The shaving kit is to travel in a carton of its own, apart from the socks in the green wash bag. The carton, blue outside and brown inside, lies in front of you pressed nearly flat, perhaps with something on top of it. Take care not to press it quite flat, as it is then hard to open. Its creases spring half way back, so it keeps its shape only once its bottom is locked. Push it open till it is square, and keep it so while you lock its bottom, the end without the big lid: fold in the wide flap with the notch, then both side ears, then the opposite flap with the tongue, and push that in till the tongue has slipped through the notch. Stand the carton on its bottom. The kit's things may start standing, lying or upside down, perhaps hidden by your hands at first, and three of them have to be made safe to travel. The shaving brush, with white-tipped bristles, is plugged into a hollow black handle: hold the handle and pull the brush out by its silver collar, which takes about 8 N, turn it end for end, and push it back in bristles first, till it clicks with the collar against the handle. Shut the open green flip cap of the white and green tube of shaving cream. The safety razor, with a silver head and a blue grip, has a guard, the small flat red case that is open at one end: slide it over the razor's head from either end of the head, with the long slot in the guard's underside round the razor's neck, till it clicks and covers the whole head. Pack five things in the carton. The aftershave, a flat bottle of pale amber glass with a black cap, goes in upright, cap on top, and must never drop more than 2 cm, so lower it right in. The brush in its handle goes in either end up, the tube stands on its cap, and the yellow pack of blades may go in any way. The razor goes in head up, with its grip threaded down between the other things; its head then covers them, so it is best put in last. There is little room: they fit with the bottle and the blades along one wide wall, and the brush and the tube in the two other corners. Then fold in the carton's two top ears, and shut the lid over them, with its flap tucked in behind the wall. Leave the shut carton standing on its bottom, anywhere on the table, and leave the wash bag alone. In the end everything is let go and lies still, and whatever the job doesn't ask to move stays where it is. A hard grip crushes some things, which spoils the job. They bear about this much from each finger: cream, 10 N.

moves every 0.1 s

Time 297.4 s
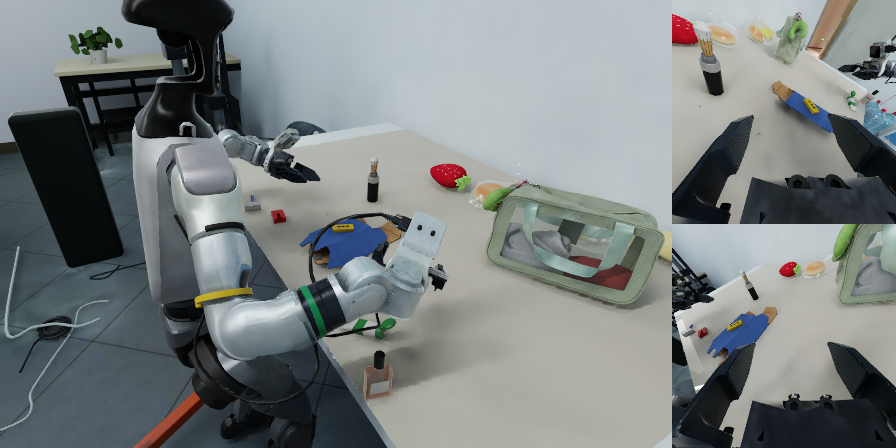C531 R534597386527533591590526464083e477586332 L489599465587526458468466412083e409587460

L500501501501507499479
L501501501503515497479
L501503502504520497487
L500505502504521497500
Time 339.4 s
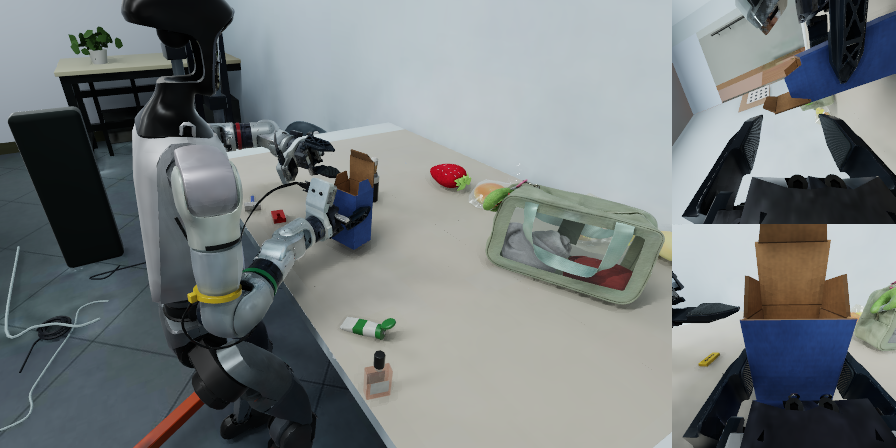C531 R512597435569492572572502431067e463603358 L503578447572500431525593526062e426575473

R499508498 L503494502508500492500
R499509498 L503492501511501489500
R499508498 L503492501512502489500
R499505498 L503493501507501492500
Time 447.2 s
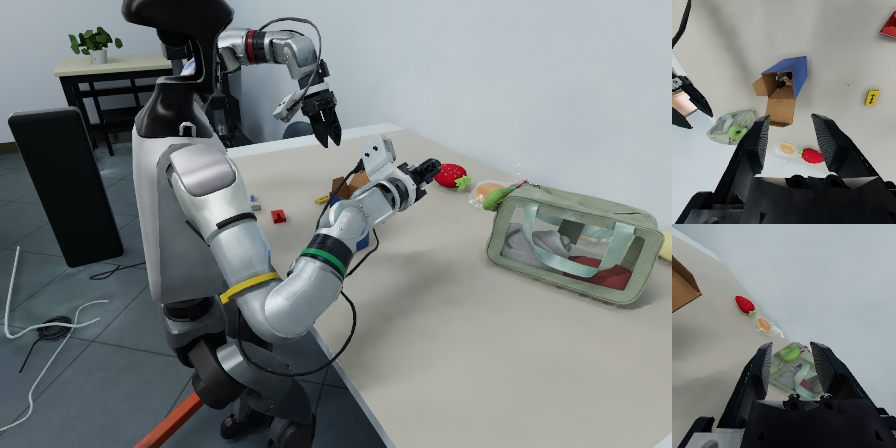C531 R541567409561500579557430456043e487584337 L501569441531592478452535581046e443527469

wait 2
L499502502499499500500e499501501
L498509506495495503500e498506504
L495518512490489508500e496513508
L490529519484482513500e494519512
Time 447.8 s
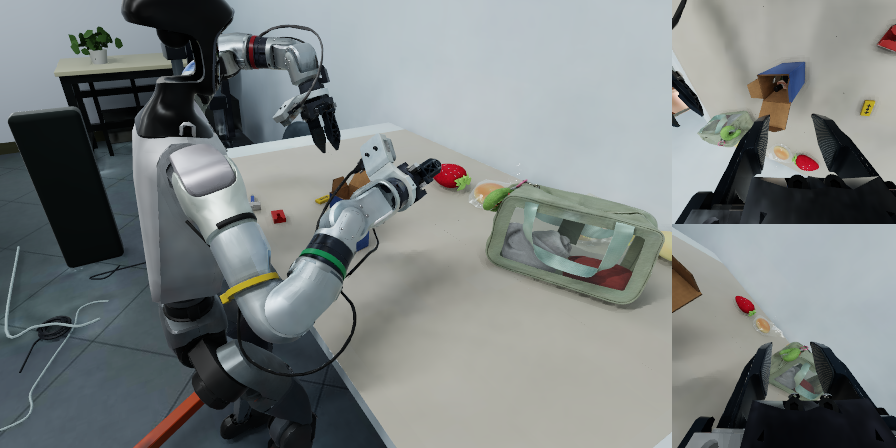C531 R541567409561500579557430456043e487584337 L500574444528592473444538573046e442530470

L486534525481476515500e489523513
L481540528479472517500e484525513
L475544530478469520500e481526512
L469545532479466521500e478524510
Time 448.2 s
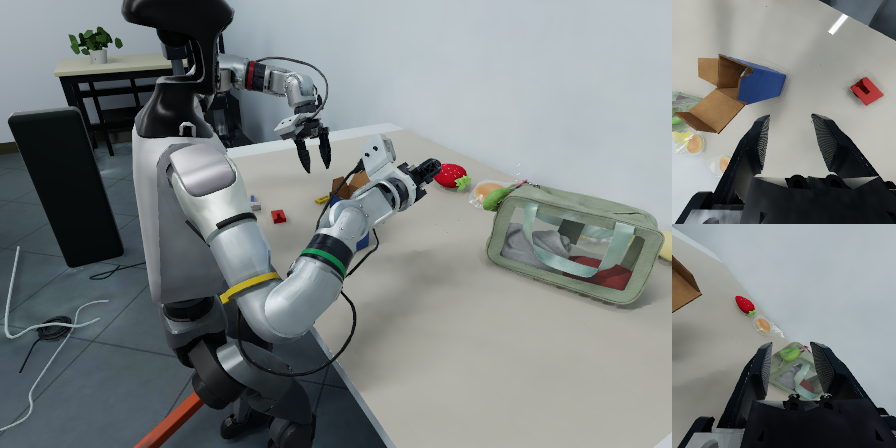C531 R541567409561500579557430456043e487584337 L492589455519589458414536537046e436539475

L463543532481465521500e475521507
L458541530483465520500e473517504
L456538527486467520500e474513501
L457532524489470518500e477508500
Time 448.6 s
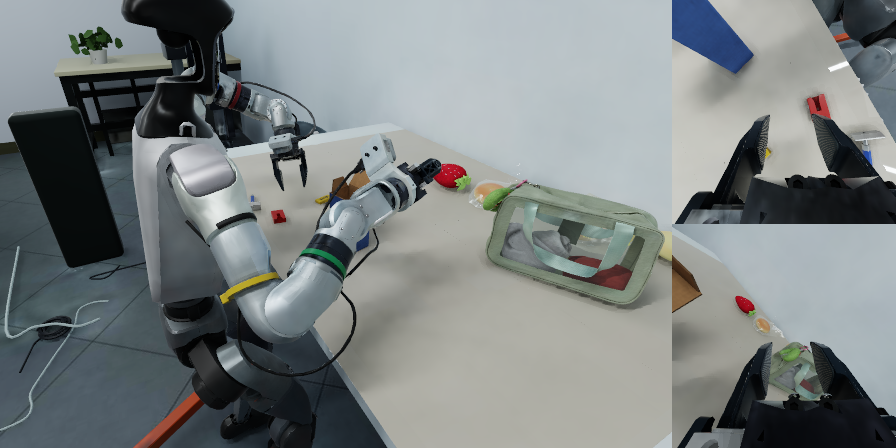C531 R541567409561500579557430456043e487584337 L476605465517584448401515492046e427545476

L461525520492474516500e481505498
L466518516494480513500e484502498
L476512510496487509500e490501498
L488505505498494504500e495500499
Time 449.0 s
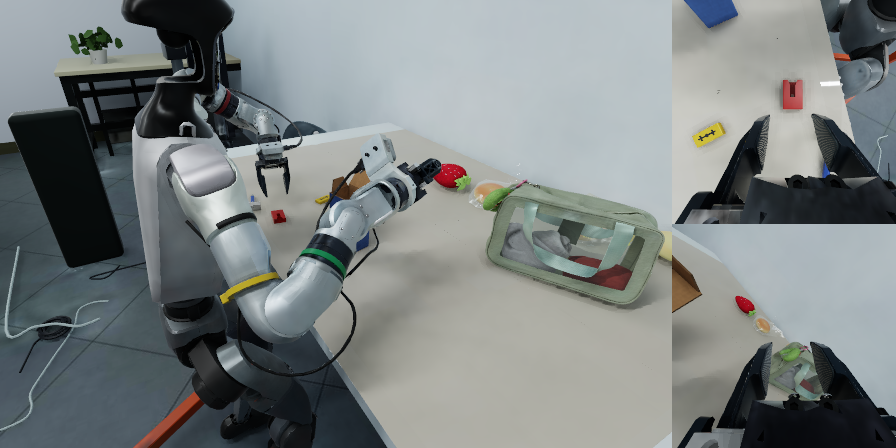C531 R541567409561500579557430456043e487584337 L466611470518583446405501470046e422546476

L494502502500498502500
L494502500
L494503500
L494503499
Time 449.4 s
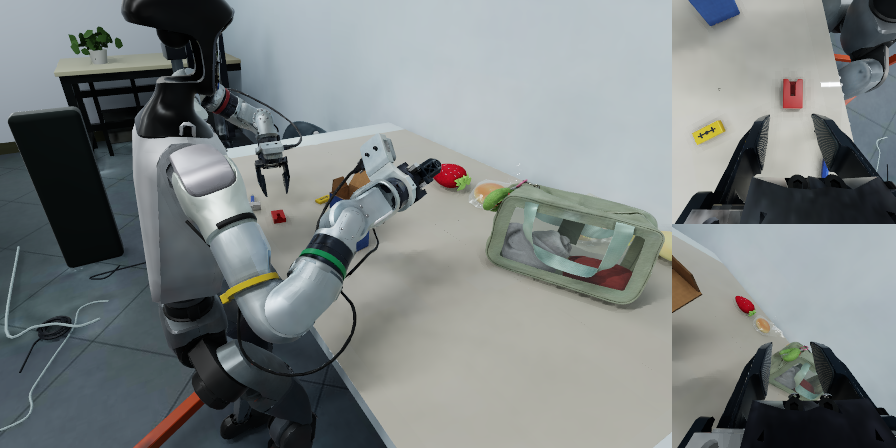C531 R541567409561500579557430456043e487584337 L466611471518583447405501469046e422546476

L494503500
L495502500
L497501500
L498501499
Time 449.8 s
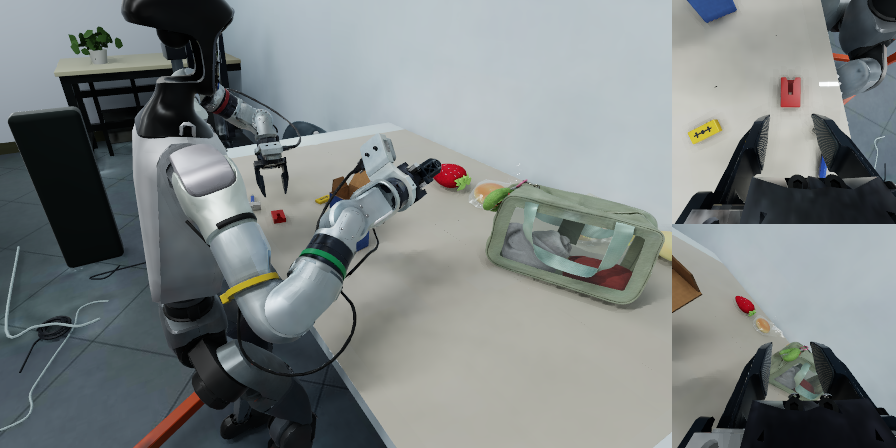C531 R541567409561500579557430456043e487584337 L465611471517583447405500469046e422546476

hold
hold
hold
hold
L502510496500501500500
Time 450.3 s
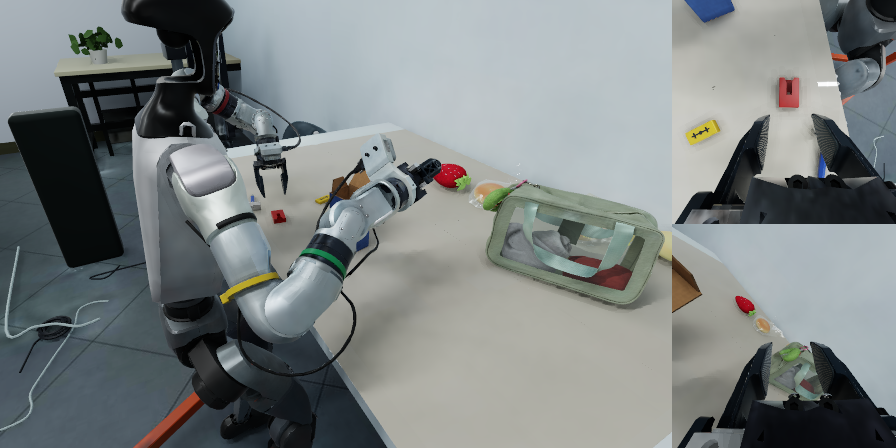C531 R541567409561500579557430456043e487584337 L465612470517583447405499469046e422546476

L504520491500502500500
L505523489
L505519491
L504516492
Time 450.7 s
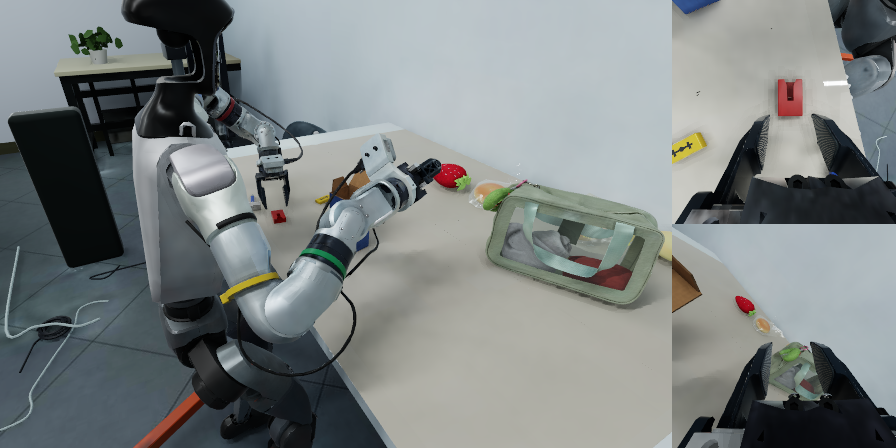C531 R541567409561500579557430456043e487584337 L466619467516583446405499470046e425549477

L504515490
L503510493
L502505497
L501502499500501500460
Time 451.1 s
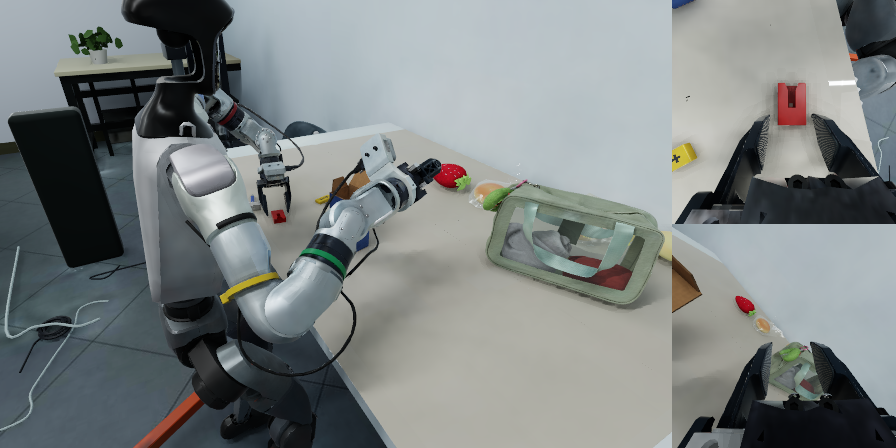C531 R541567409561500579557430456043e487584337 L467622465516583446404499471040e426551477

L500501499500501500460
L500501499500501500468
L500500500500501500472
L500500500500500500472
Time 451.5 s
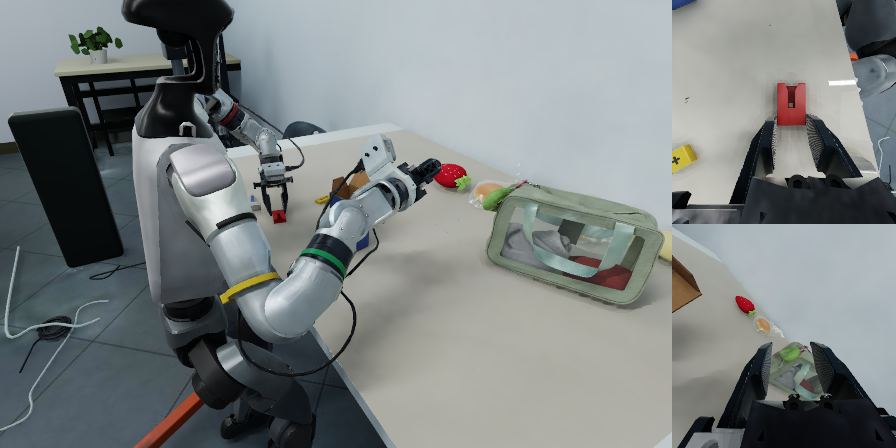C531 R541567409561500579557430456043e487584337 L467622465516583446404499471029e426550477

L500500500500500500472
R497497503503495504500 L503486499
R494494506505490507500 L504471499499500499490
R494493507506489507500 L505468498
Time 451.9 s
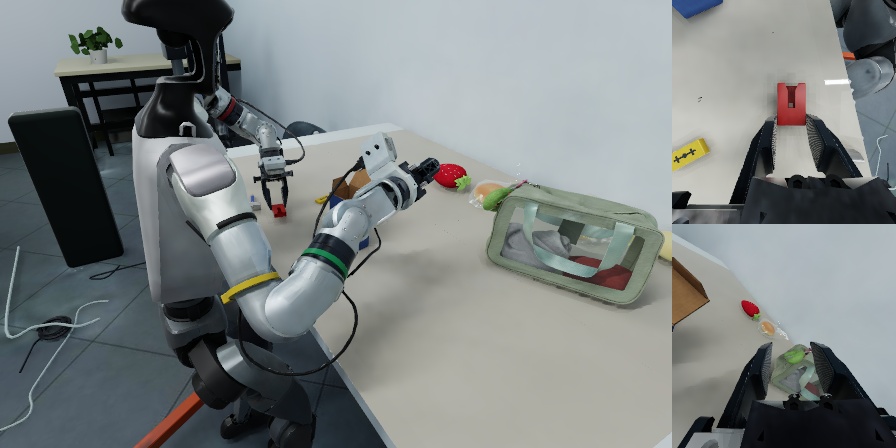C531 R540567410556501583563434459043e487584337 L467617466516583447404500471029e425548477

R493491508507487508500 L515469495494499498490
R492491509508485509500 L525471494492498497490
R490489510510483511500 L533468494490497495490
R490488511510482511500 L536468496490496495490
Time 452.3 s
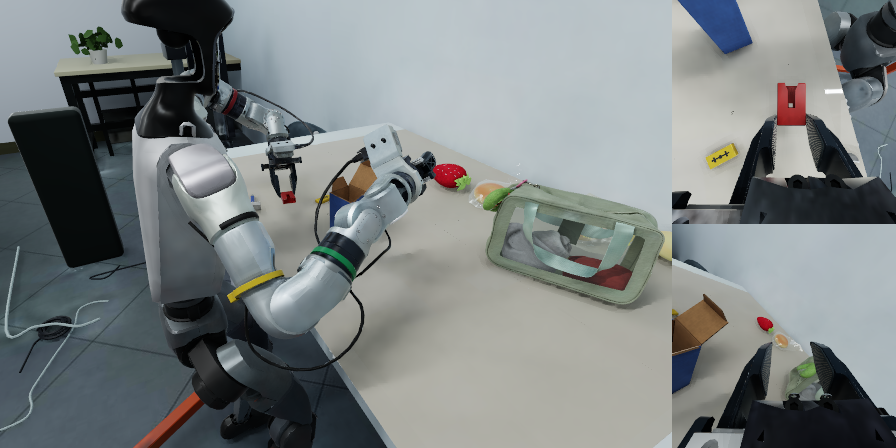C531 R538564413541499591576445466043e489584339 L475607464518578440405499470029e426547477

R493491507507488507500 L526477497492497496490
R493491507507488507500 L526477496492497495490
R491491508508485509500 L527473495491497495490
R489488510510483511500 L533466492489496494490
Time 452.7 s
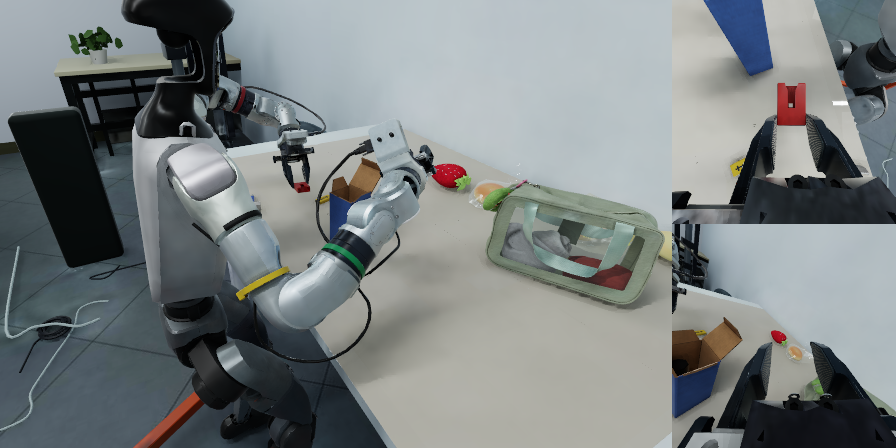C531 R535561416526495596586455475043e491584342 L483600462523571434406499467029e430547477

R489488509509482511500 L533463491489495493490
R492492507507487508500 L523472493492496494490
R492492507507487508500 L521471490491497494490
R490492509507486509500 L522467487489497494490
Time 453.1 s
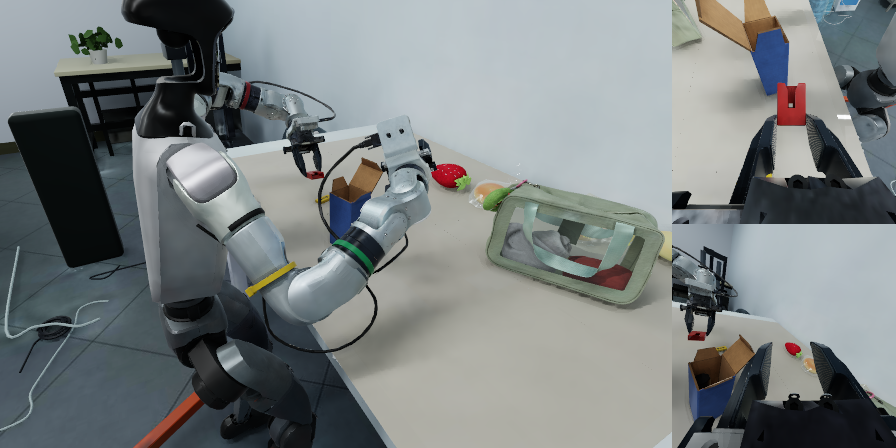C531 R533559418511489599593466486043e494584345 L491592459529563428407500463029e433547477

R492492507506488507500 L520471489491498495490
R492492507506487508500 L519469488491497494490
R491491508507485509500 L521466487490497494490
R492491508507488507500 L517470488491498494490
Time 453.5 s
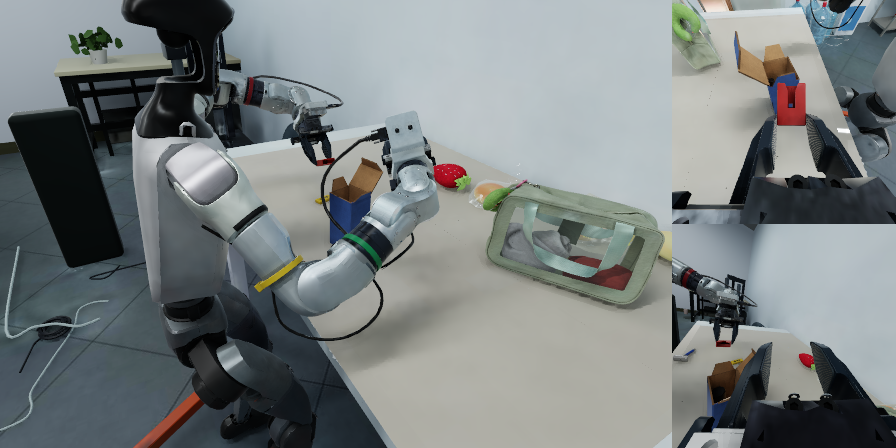C531 R530556421498482598597475498043e496584349 L497583455534554423408500460029e435545477

R492492508507487508500 L518469487491498494490
R490491508507485509500 L519465486490497493490
R492491507506488507500 L517469487491498494490
R491492507506487508500 L517468485490498494490
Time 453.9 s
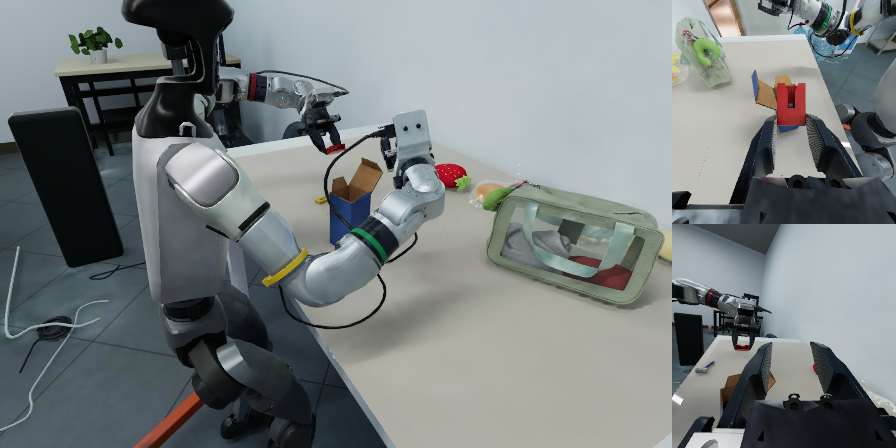C531 R528554423486475596598483510043e498584354 L502575451538545419410499457029e437544476

R489491509507485509500 L518464484489497493490
R491491508506488508500 L515468487491498494490
R492492507506487508500 L515467485490498494490
R490490508507485508500 L518464483489498493490
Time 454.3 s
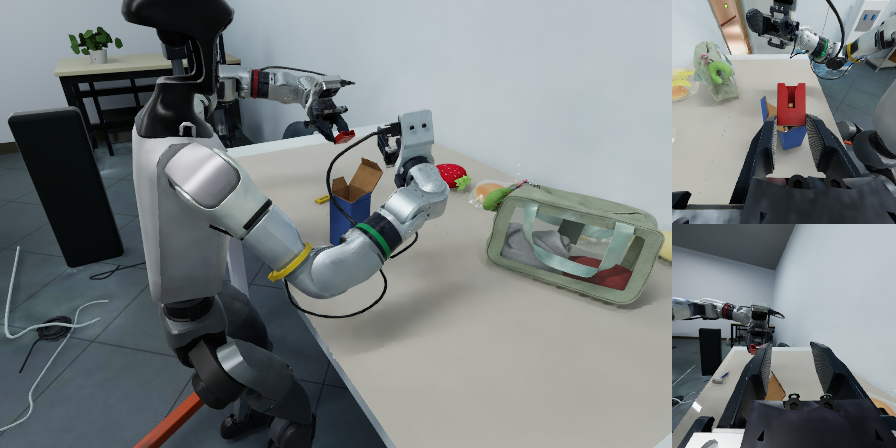C531 R526552425476466591597491522043e499583358 L507567447543534416411498454029e439544476

R491491507506487507500 L515468487491498494490
R491493507506488507500 L514468487491498494490
R491492507506488507500 L514468488492497494490
R491491508506487507500 L515467486491498493490
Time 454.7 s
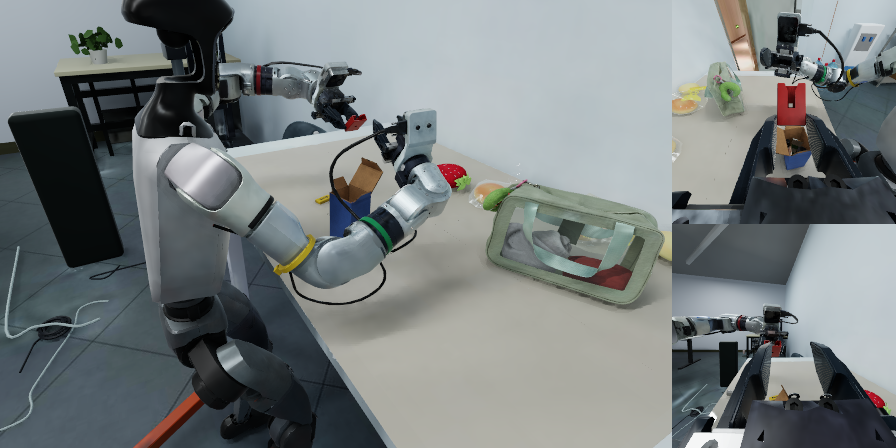C531 R524550427468458585594497534043e500583363 L512559443547525415413497451029e441543475

R493493505504491504500 L509475490494499495490
R494494504503492504500 L507478492494499495490
R493493504503492503500 L507478493495499495490
R493493505504492503500 L507478492495499495490
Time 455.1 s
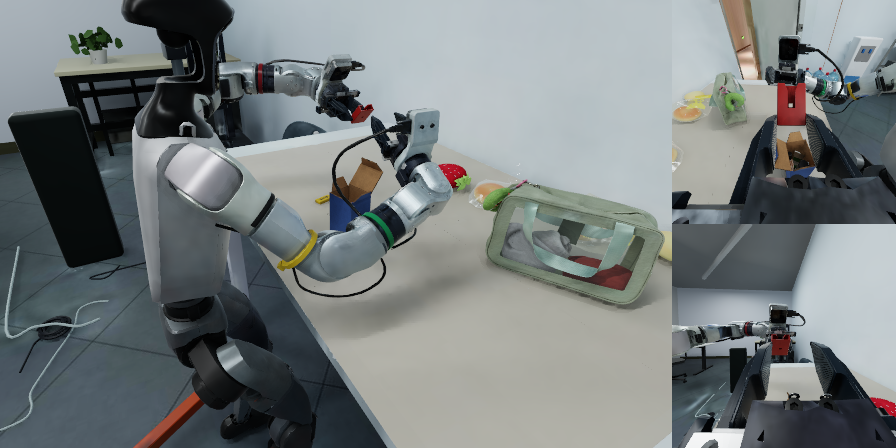C531 R523549428464454581591501541043e501582365 L514555441549519415414497449029e442542475

R493494505503493503500 L506480492496500496490
R494495505503494502500 L505481494496500496490
R494494504503494502500 L505481494496500496490
R494494504503494502500 L505481495496500495490
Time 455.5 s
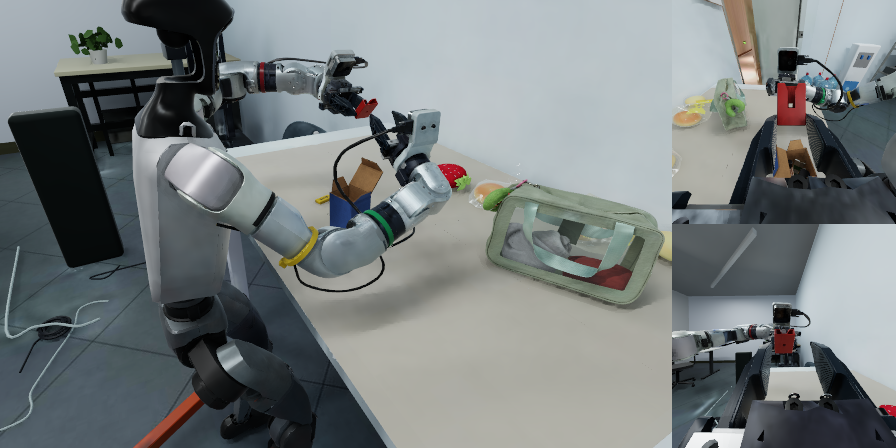C531 R523548429462450578589503546043e501582367 L516552439550515415414496449029e444542474

R493493504503494502500 L505481494497500495490
R494494504502495501500 L504483495497500496490
R494495503501496500500e503495500 L502486496498500496490
R495496503501497500500 L501488497498500497490
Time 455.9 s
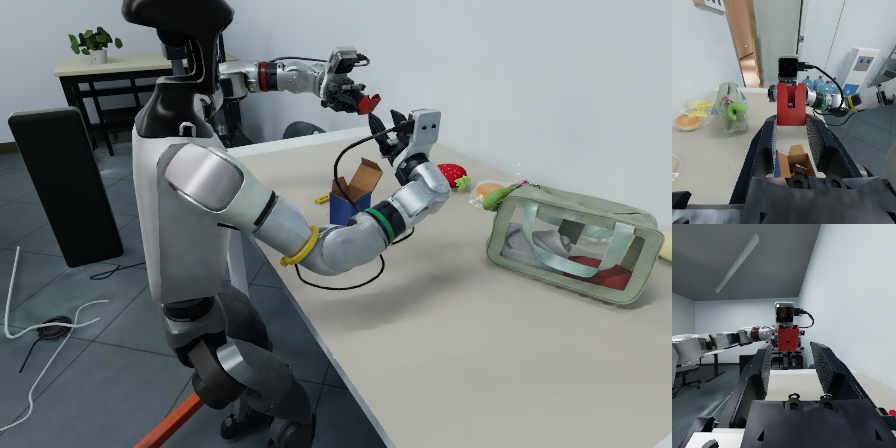C531 R522548429460449576587504548043e501581368 L517550438551513415415496448029e444542474

R495495503 L500489497499500497490
R496495503 L500489497499501497490
R496495502 L500489497499501497490e501503500
R497497501 L500491498499501497490
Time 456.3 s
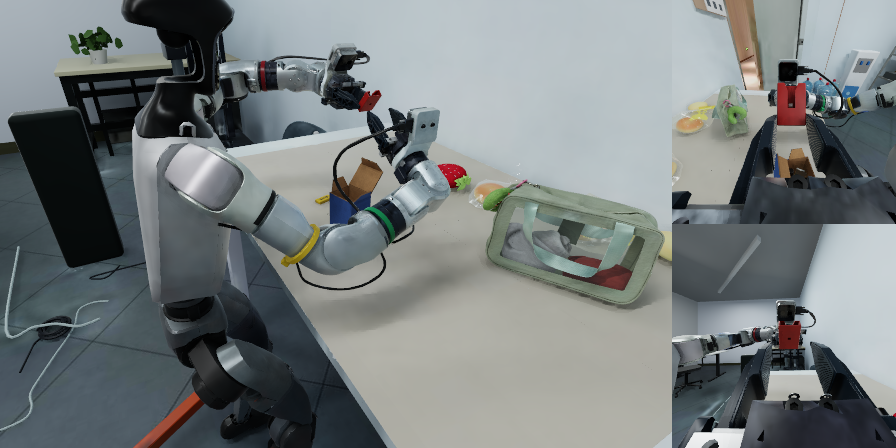C531 R521547429459448575587503550043e502581368 L517548438551511415414497449029e444542474

R498498501 L500495499
R499498501
hold
hold
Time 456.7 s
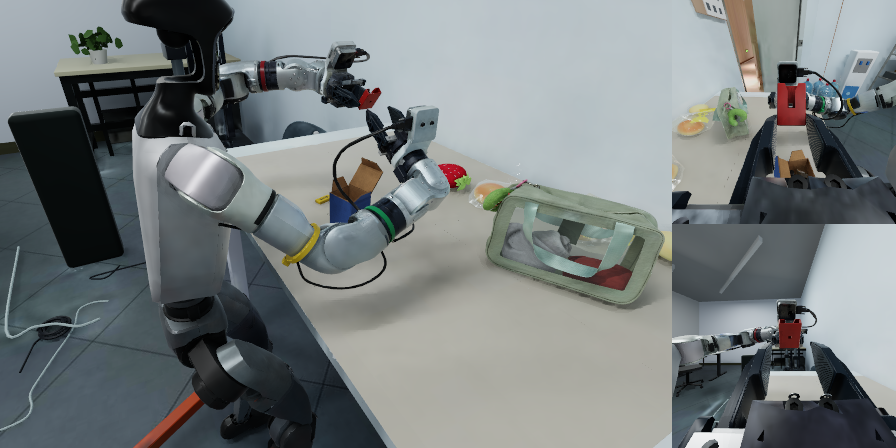C531 R521546430458448575586503550043e502581368 L517547437551511414414498449029e444543474

hold
hold
hold
hold
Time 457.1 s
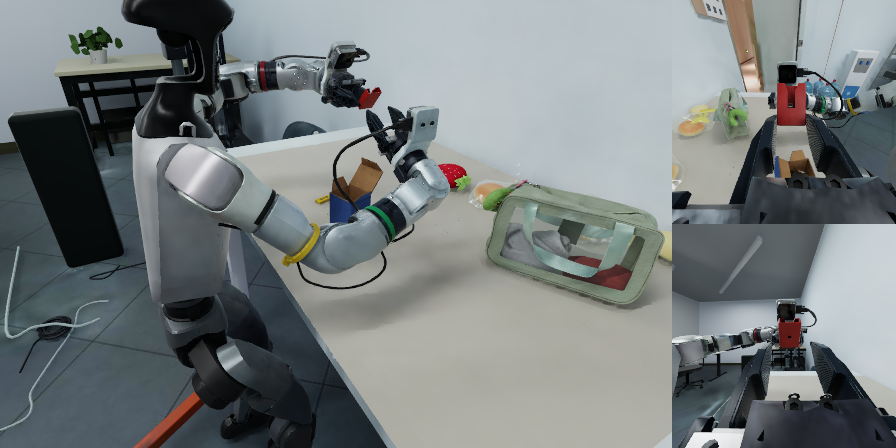C531 R521547430459448575586503550043e502581368 L517547438551511414414498449029e444543474

R496497506
R492493511
R489491514501500499500
R490491513
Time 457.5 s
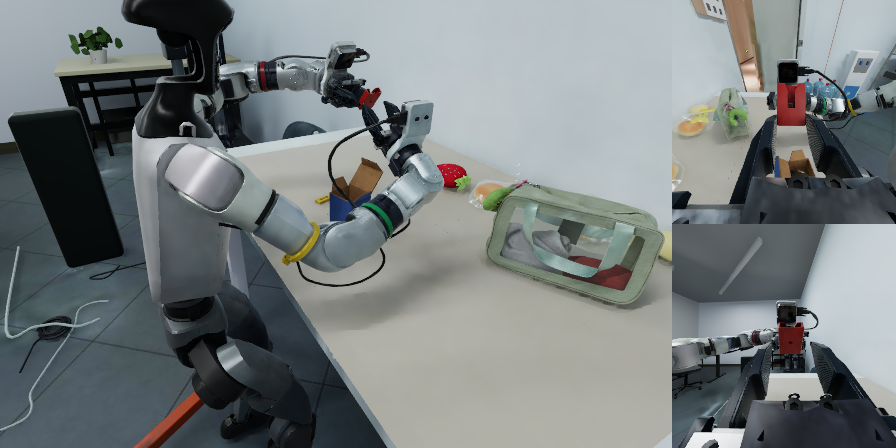C531 R519544433459447574587503550043e502581370 L517547438551511414414498449029e444543474

R492492512
R492492512
R494496508
R496499504
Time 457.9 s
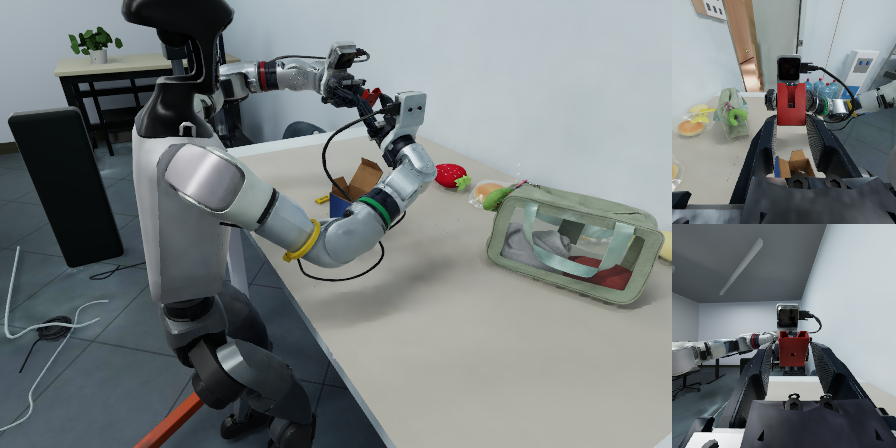C531 R517542436459446574587502550043e502581372 L517547438551511415414498449029e444543474

R499501502498501499460
R499501501499500499460
R499502501499500499470
R499502501499500499471
R499502501499500499471
R499501500499500500471
L500500500500499500518
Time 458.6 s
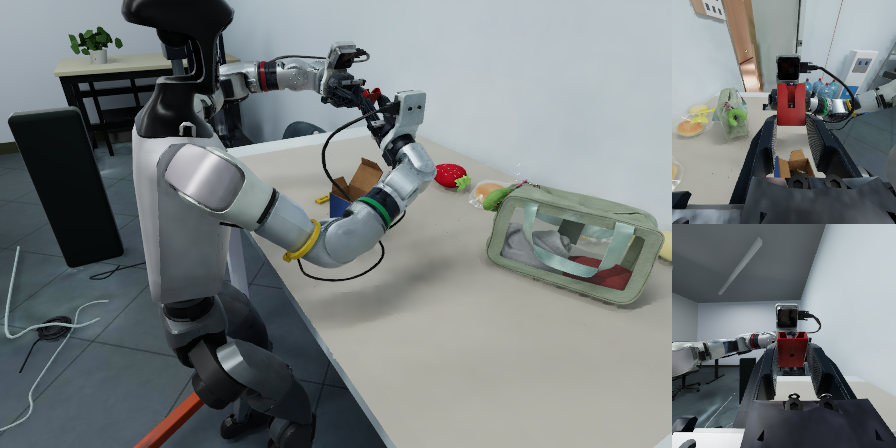C531 R517542436459447574587502549029e502581372 L517547437550511414414498449030e444543474

L500500500500499500518
L500500500500500500516
hold
hold
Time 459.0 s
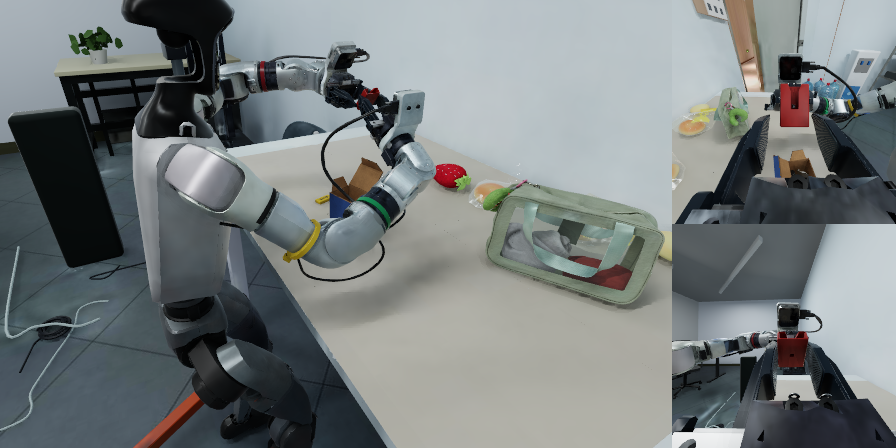C531 R516542436458448574587502550029e502581371 L517547438551511415414498448046e444543474

hold
hold
L493498513
L485496526
L483496532
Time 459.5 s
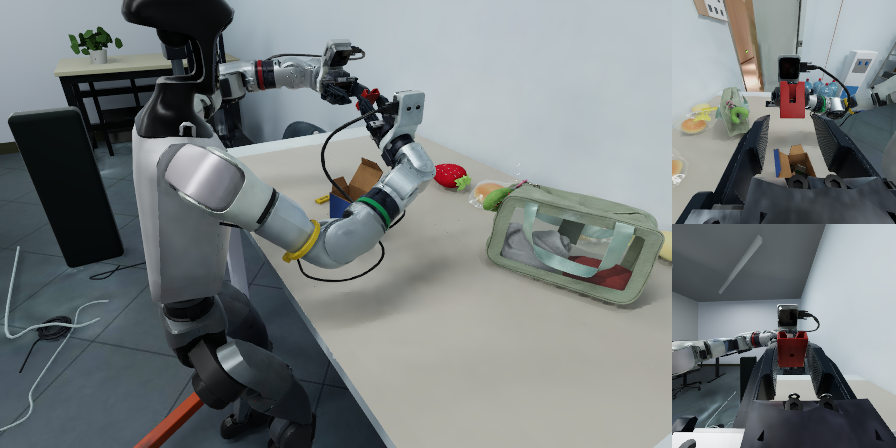C531 R516542436459448574587502550029e502581371 L514546443551510415414498449046e442543475

L480508526505501502480
L476521519509504504480
L473529517512505506488
L481523510509504505500
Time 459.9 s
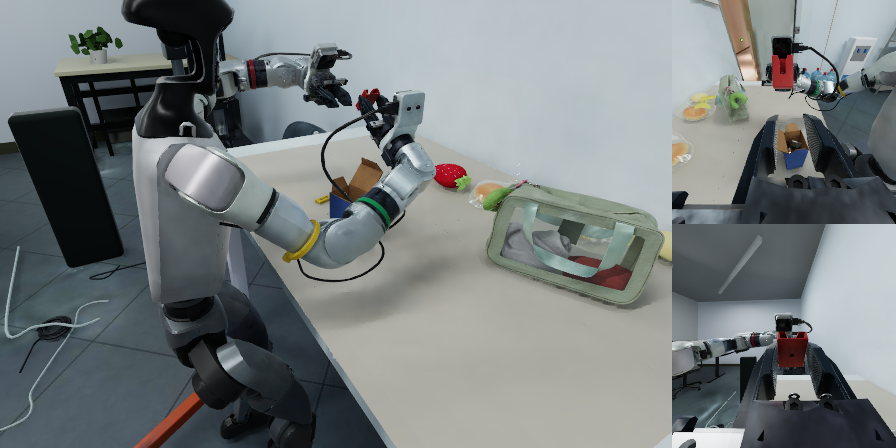C531 R516542436459448574587503550029e502581371 L506552450548520414413499451027e437543476

L480524510509505505500
L477527512510506506500
L472532516512506507500
L481523512509504505500
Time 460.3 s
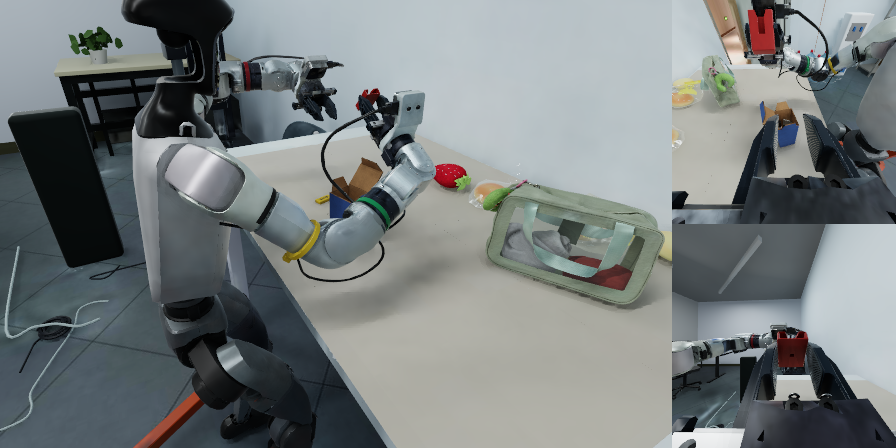C531 R516542436459448574587503550029e502581371 L499560454540532414410498457027e434543476

L480523513510504505500
L477526514510505505500
L472532517512505506500
L480523512509504505500
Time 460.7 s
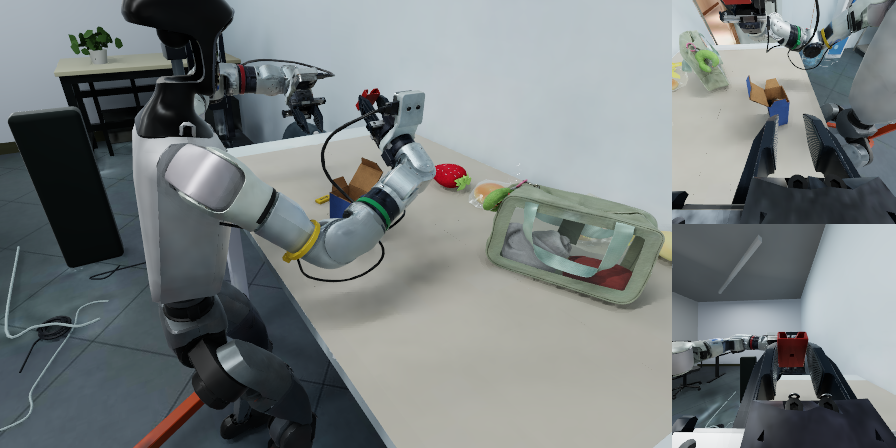C531 R516542436459448574587503550029e502581371 L491568459533544417408498462027e431544476

L480523512510504505500
L477526514510505506500
L472531518512505507500
L479523513509503505500
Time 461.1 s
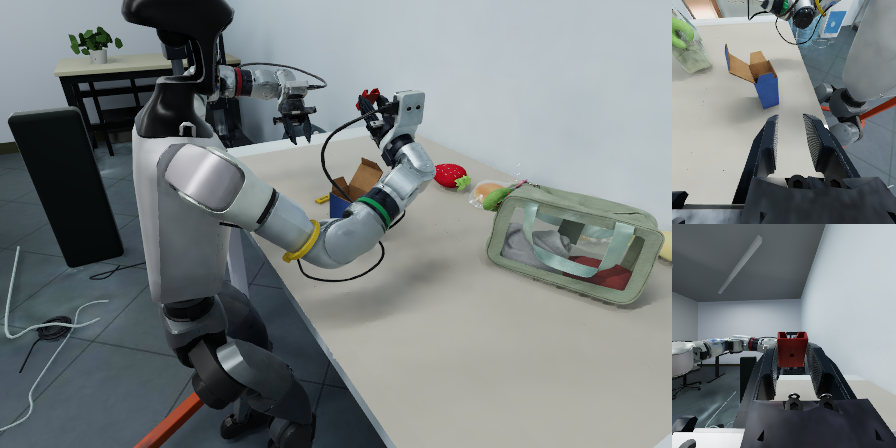C531 R516542436459448574587503550029e502581371 L483576463526555421406497467027e429544476

L479523513509504505500
L476526514510505506500
L471531517512506507500
L477524513509503506500
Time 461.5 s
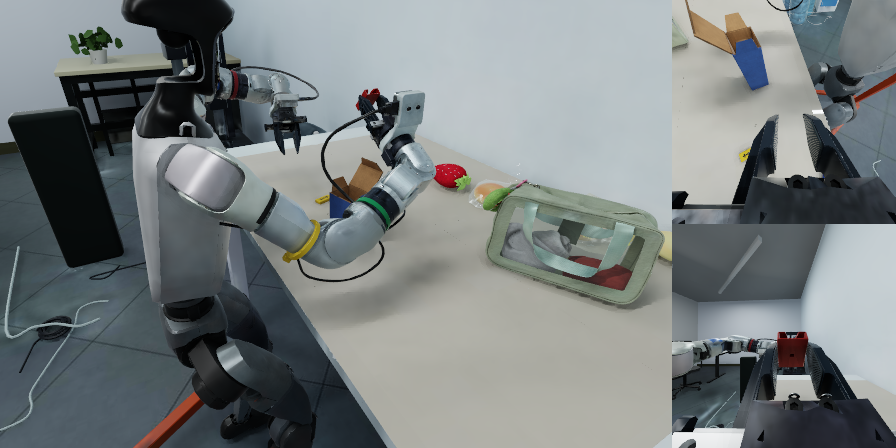C531 R516542436459448574587503550029e502581371 L476584467518565427404495472027e427544476

L477524513509504506500
L475527515510504506500
L470532518512505507500
L478523514509503505500
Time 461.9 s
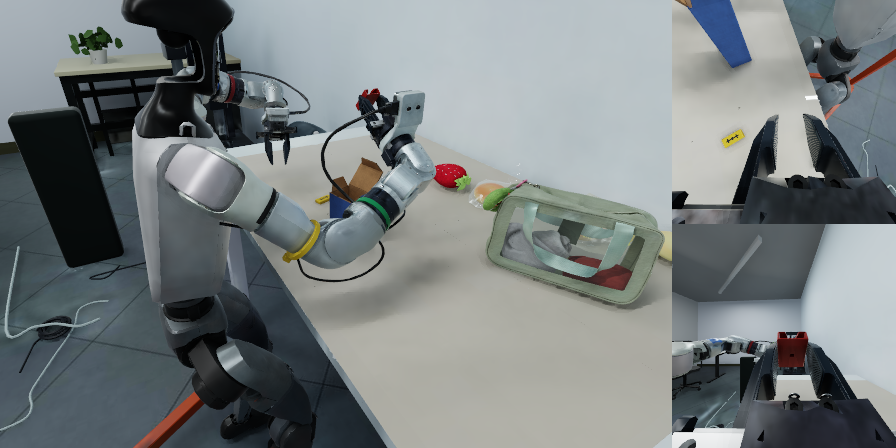C531 R516542436459448575587503550029e502581371 L468592472510574434403492477027e425545476

L478523514509504505500
L475526515510504506500
L470529517511504507500
L476522513509503506500
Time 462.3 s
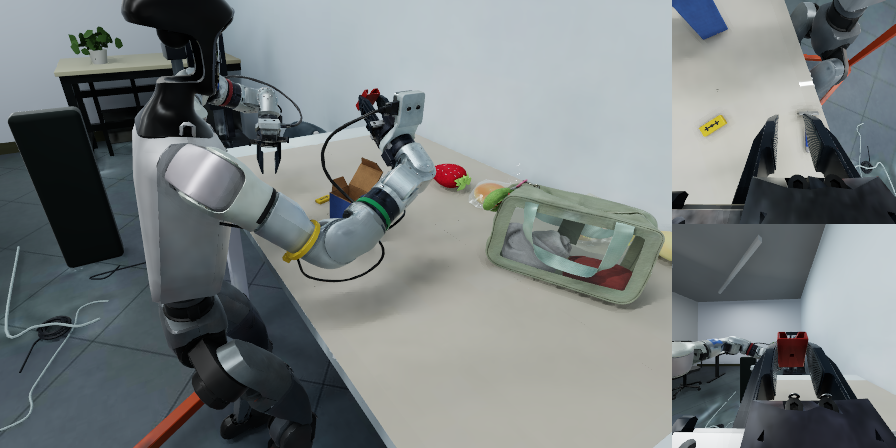C531 R516542436459448575587503550029e502581371 L461600477502582442402490482027e424546476

L479519512508503505500
L481518511507502505500
L481518510506502505500
L483515508505501505500
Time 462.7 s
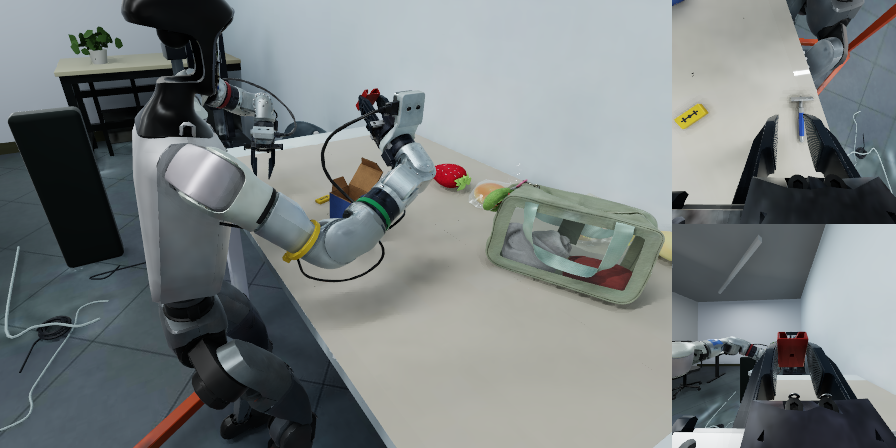C531 R516542436459448575587503550029e502581371 L456605480497586449402488484027e424546476

L485513506504501504500
L487511505503501504500
L487510505503501504500
L488509505503500504500
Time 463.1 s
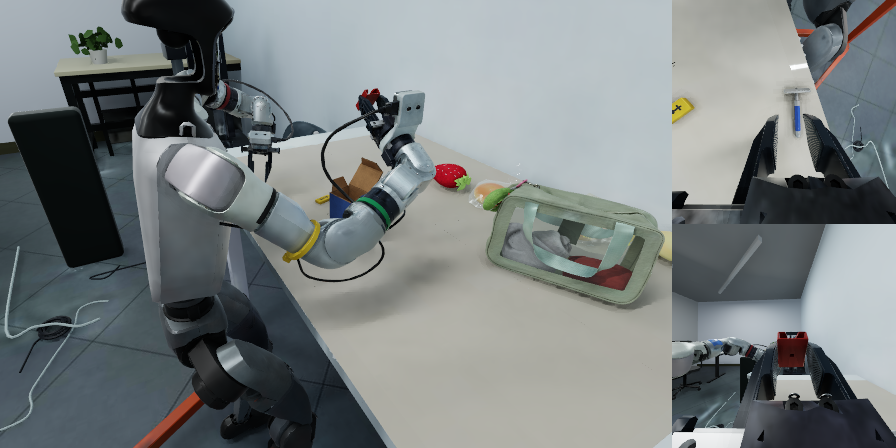C531 R516542436459448575587503550029e502581371 L453608482495588453402486486027e423547476

L488509504503500503500
L488509504502500503500
L489507503501500503500
L491505502501500503500
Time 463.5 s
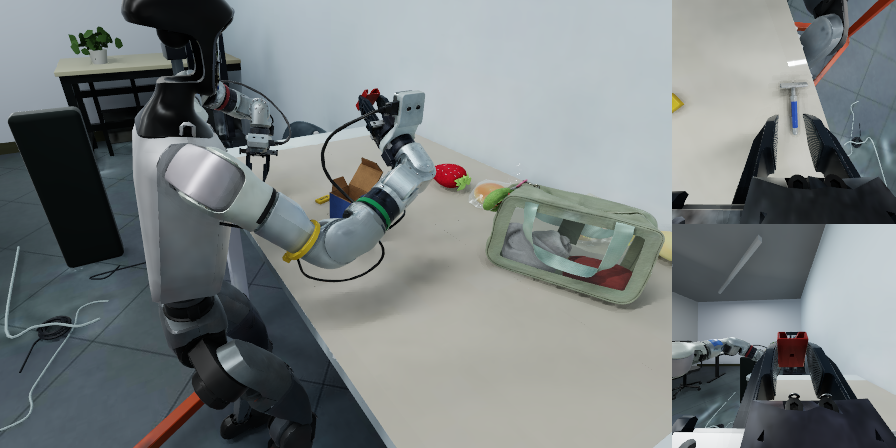C531 R516542436459448575587503550029e502581371 L452609483493589455402486486027e423547476

L493504501
L494504500
L494503500
L494503500
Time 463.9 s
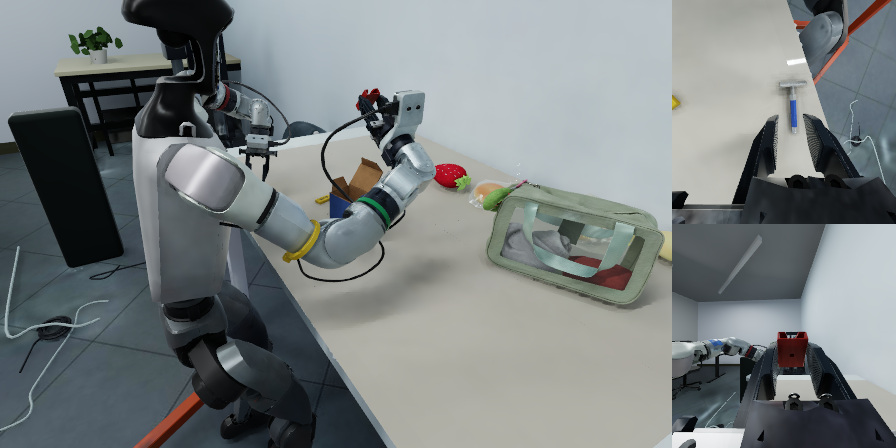C531 R516542436459448575587503550029e502581371 L451610483493589456402485487027e423547476

L495502499
L496501500
L498501500
hold
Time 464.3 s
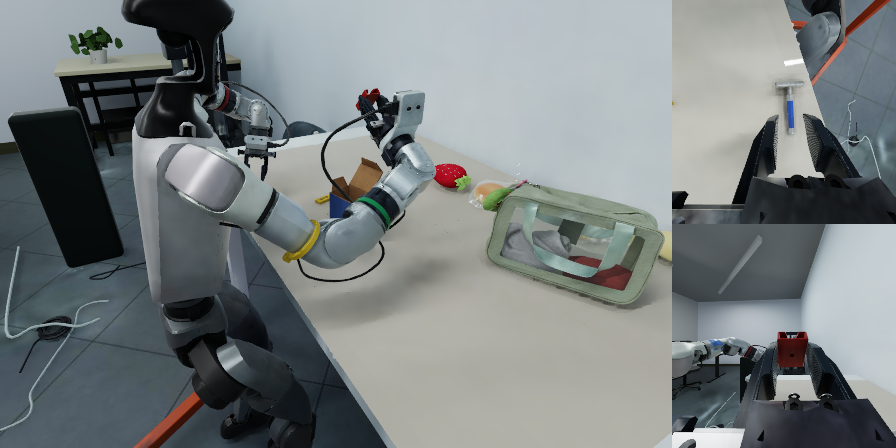C531 R516542436459448575587503550029e502581371 L450610483492589455402484486027e423547476

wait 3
L498509498
L497516496
L497515496
L499513495
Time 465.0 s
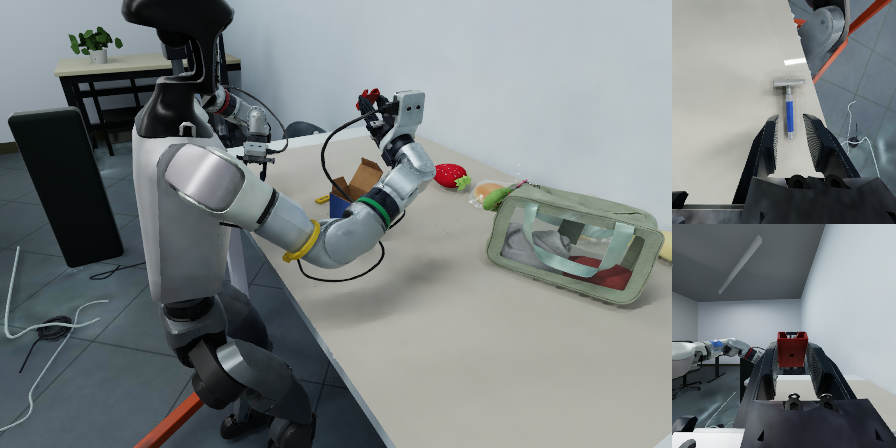C531 R516542436459448575587503550029e502581371 L449614482492589456402484485027e423548476

L500512495
L499513494
L499509496
L499507496
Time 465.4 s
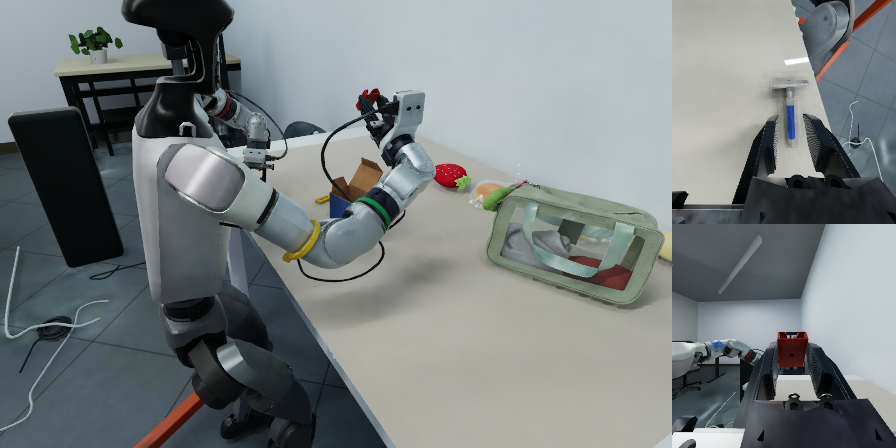C531 R516542436459448575587503550029e502581371 L449618481492589456402484486027e424550477

L500507495
L500508494
L499508494
L499508495
